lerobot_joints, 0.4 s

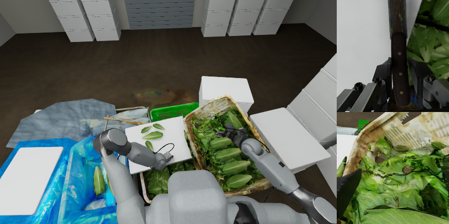R joints -91 6 58 119 90 -33 11, 541 -316 670, 79 23 -57, 29 -96 1, 100. L joints -55 -69 120 -122 -118 23 -31, 381 128 430, 27 3 -96, -82 -52 -24, 21. Camera -46 71 1622, 62 -2 -78, -5 -100 -1
{"right_j1.pos": -91.4, "right_j2.pos": 6.0, "right_j3.pos": 58.3, "right_j4.pos": 119.4, "right_j5.pos": 90.1, "right_j6.pos": -33.4, "right_j7.pos": 11.2, "right_grip.pos": 100, "left_j1.pos": -55.1, "left_j2.pos": -68.9, "left_j3.pos": 119.9, "left_j4.pos": -121.9, "left_j5.pos": -118.4, "left_j6.pos": 23.1, "left_j7.pos": -31.1, "left_grip.pos": 21}

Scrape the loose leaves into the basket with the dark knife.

{"right_j1.pos": -91.4, "right_j2.pos": 6.0, "right_j3.pos": 58.3, "right_j4.pos": 119.4, "right_j5.pos": 90.1, "right_j6.pos": -33.4, "right_j7.pos": 11.2, "right_grip.pos": 100, "left_j1.pos": -55.2, "left_j2.pos": -62.0, "left_j3.pos": 119.1, "left_j4.pos": -115.6, "left_j5.pos": -139.8, "left_j6.pos": 19.4, "left_j7.pos": -37.4, "left_grip.pos": 0}
